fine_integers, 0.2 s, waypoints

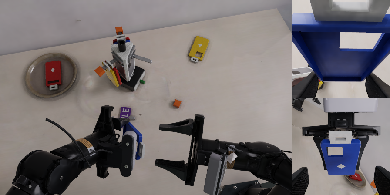R 188 -42 277, 36 93 -5, 78 -27 56, 79. L 245 45 239, 35 -54 -77, -78 28 -56, 59. Camera 116 11 764, 37 -8 -92, -21 -98 0
18829,-4181,27666,-12573,-15746,-18312,7947,24477,4453,23886,-15358,25002,-10653,5927

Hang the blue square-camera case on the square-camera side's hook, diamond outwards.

18709,-4142,27806,-12646,-15668,-18422,8004,24579,4480,23876,-15388,25000,-10688,1795
